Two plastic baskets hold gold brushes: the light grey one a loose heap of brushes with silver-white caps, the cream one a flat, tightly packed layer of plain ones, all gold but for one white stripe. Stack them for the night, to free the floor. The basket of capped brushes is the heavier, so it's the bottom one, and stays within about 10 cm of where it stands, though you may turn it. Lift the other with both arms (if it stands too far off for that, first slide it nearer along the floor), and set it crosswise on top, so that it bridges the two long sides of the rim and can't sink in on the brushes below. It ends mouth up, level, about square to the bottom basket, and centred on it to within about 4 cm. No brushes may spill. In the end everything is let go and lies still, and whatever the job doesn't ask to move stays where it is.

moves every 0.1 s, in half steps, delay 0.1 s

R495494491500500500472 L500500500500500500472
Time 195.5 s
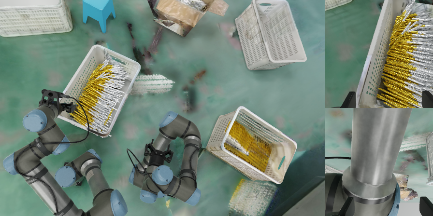C571 R566771271531555578406508532088 L437769324508586550599501483088

R491488481500500500472 L500500500500500500472
R486482474500500500474 L500500500500500500473
R488484476500500500490 L500500500500500500489
R500484476502506498500 L506500501
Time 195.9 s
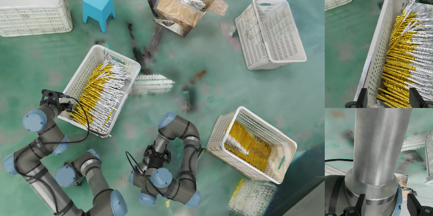C571 R564769268531555578406508532060 L437769324508586550599501483060

R511484478501510496500 L514500502498502498500
R519482477503514493500 L519500505
R519482477503514493500 L519500505496504499500
R521484477503516493500 L519500505
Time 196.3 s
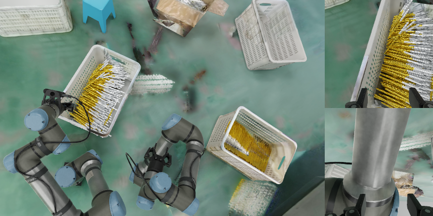C571 R566766264537553576408510538060 L440769324509587549598500482060

R515488481501512494500 L515500504498502498500
R516490483499514496500 L517500504498502498500
R520488483499516496500 L519500505495504497500
R525486480500522498500 L525500506495504497500
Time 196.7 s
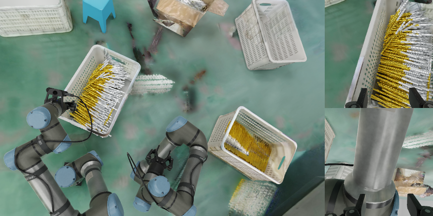C571 R569764261546551573412513546060 L443769325511587547598499480060

R523488480501520496500 L523500505496504499500
R525490480500524498500 L527500504496504499500
R528492482498526500500 L529500506496504499500
R528492484498528502500 L531500507495504497500
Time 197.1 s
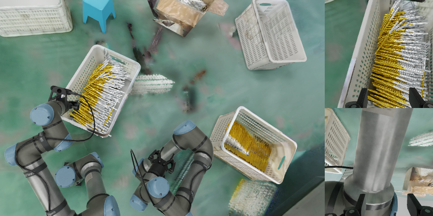C571 R574762257556551565420514558060 L447769325513589545597497478060

R528496488498528502500 L531500507496504499500
R529496490499530504500 L531500507496504499500
R527498492499528504500 L529502506496504499500
R525500492501528506500 L527500506496504499500
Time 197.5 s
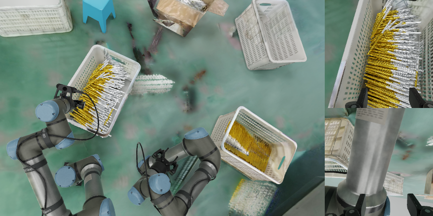C571 R580761255566553553432513572060 L453770327515590542597495475060

R527502494501528506500 L529498506496504499500
R526502496501526508500 L527500506
R526502498501526508500 L527500506496504499500
R526504498503528508500 L529500508496504501500
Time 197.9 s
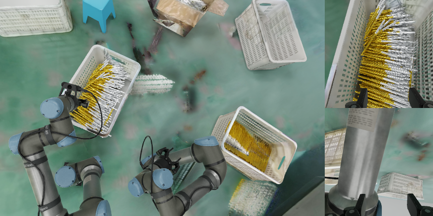C571 R585761254572555542445510583060 L458770328517590539596494473060

R526504498503528508500 L529500506494504501500
R524506500503528508500 L529500506
R527506502505528507500 L527500506496502499500
R525506502505526505500 L527500506
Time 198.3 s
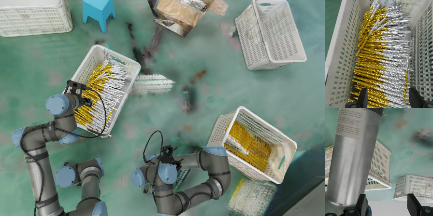C571 R589762254576558529460506591060 L463770329517592536596493472060

R525506502505526505500 L525500506496504499500
R527508504505528507500 L529500506496504501500
R527508504507526507500 L527500506
R527508504507524507500 L527500504496502501500
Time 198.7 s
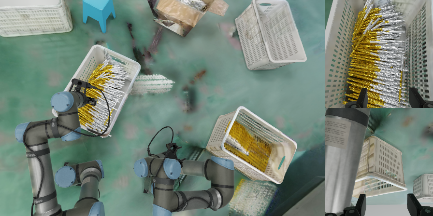C571 R595763254577561518476501597060 L468770330519592534595492470060

R525508504509526505500 L527500506
R527508504507526505500 L527500506496504501500
R527508506509526505500 L527500506
R529508506509526505500 L527500506496504501500
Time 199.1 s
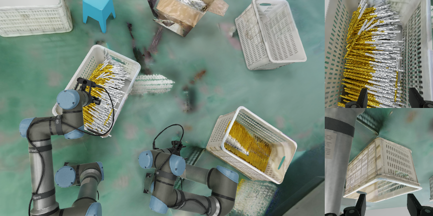C571 R599765255577563509492496600060 L473770331519593532595492468060

R527508506509528505500 L527500504
R525508504509526505500 L525500506496502501500
R523508505507524503500 L523500505
R521508505507522503500 L523500505496502501500
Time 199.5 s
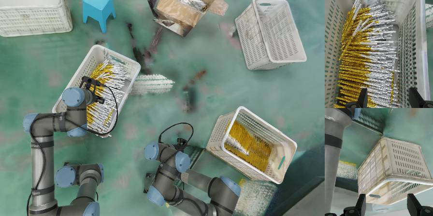C571 R604766256576565499509490599060 L478770332519594530594491467060

R517506505504518501500 L519500503
R517506504507514503500 L517500504
R515504504506514501500 L515502504
R515504504507514503500 L515500504498502500500
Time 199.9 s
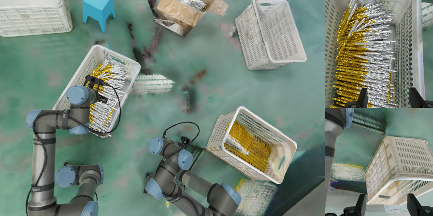C571 R608768257574567493521487597060 L481770332519594528594491467060

R515504504504514501500 L515500504
R513504504504512501500 L512500502
R511504504502510502500 L510500502
R507504503502508502500 L509498503
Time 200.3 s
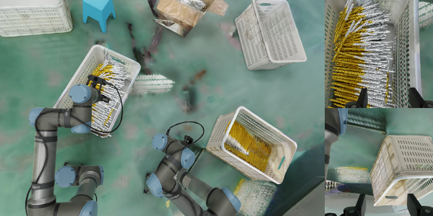C571 R610768257573568489529484594060 L484770332519594527594491466060

R507502503502506502500 L509498503
R507502503502506500500 L509500503
R509502503502506500500 L507500503498500502500
R507502503502506500500 L507500503
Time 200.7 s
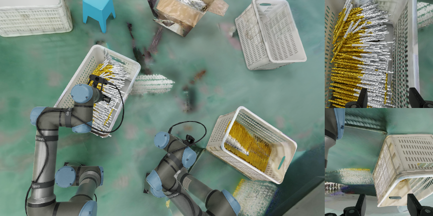C571 R612769257572568487533483593060 L485770333519594527594491466060

R506502501502506502500 L506498501
R504502501502506502500 L506500501
R504502501 L506500501
R505502503502504500500 L504500501
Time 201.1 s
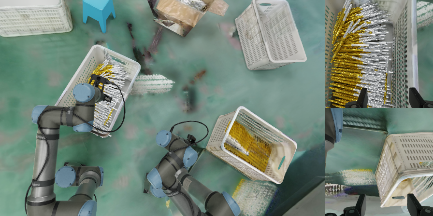C571 R613769258571569485537482591060 L486770333518595526594491466060

R505502503502506500500 L504500501
R505502503502506500500 L504500501
R504502501 L506500501
R504500501502504500500 L506500501
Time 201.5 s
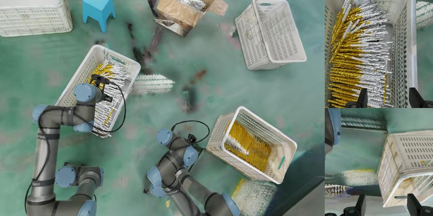C571 R614770258570569484539481590060 L487770333518595526594491466060

R504502501502504500500 L507500503498502500500
R506502501502506502500 L505498503
R505502503 L504500501
R504502501500504500500 L504500499
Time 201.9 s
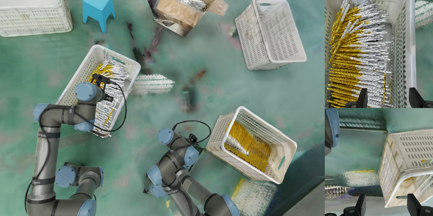C571 R615770258570570483542480589060 L488770333518595525593491466060

hold
hold
hold
hold
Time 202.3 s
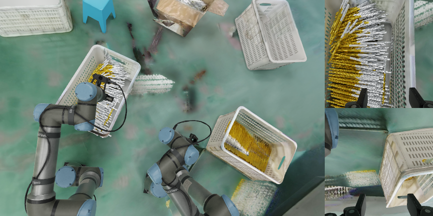C571 R615770258569570482543480588060 L488770333518595525593491465060

R510502502504510501500 L510500502
R521506507507520503500 L519500505
R530510510511526504500 L527500506498502500500
R521506507507516503500 L517500504
R521506505506516501500 L517500504
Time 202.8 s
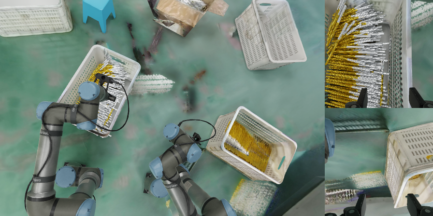C571 R619771259566572477553477582060 L491770334518595525593491465060

R521508507506518501500 L519500503498500502500
R528510508509524503500 L525500504
R519506507509518503500 L519500503
R521506505507518503500 L517500504
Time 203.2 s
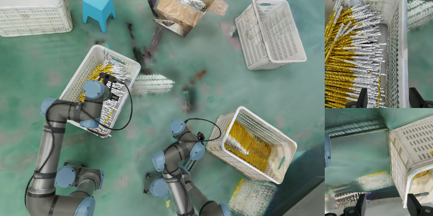C571 R623773260562573473562474574060 L495771335518596523593492465060

R523508507509518503500 L519500505498502502500
R529510508509522505500 L523500505
R521506507509518503500 L519500503
R521506507509518503500 L519500503
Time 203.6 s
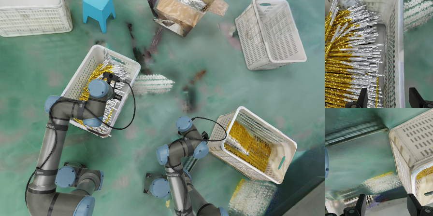C571 R627774261557576469571472564060 L498771335517596523593492464060

R523508507509520503500 L519500505
R530510510509522505500 L523500505498500502500
R523508507507518503500 L519500503
R521508507509516503500 L519500503
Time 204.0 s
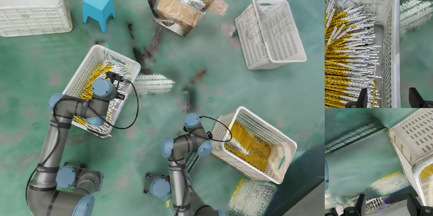C571 R632776262552579466579471553060 L502771336516596522593493464060

R523508507510518502500 L519500503
R528508510511522504500 L523500505498502500500
R524506509509518503500 L519500503
R524508509509518503500 L519500503
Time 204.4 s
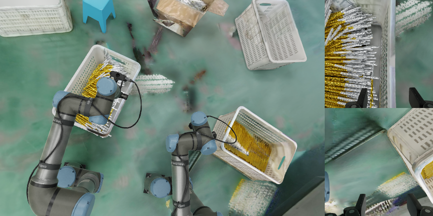C571 R636777264546582465586469542060 L506771337516596521593493464060

R526510508510518502500 L521500503500500502500
R528510510511522504500 L523500505
R524508509509518505500 L519500505
R524508509509518505500 L519500505498500502500
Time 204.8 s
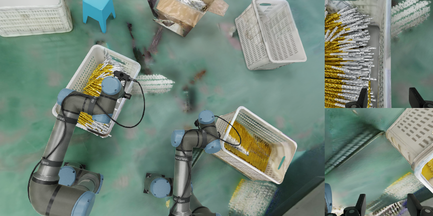C571 R641779265540585465590469529060 L509771337515597521593493463060

R526510508511518504500 L521500505
R530510510511520504500 L523500503
R526508510510518502500 L519500503
R526508510509516503500 L521500503
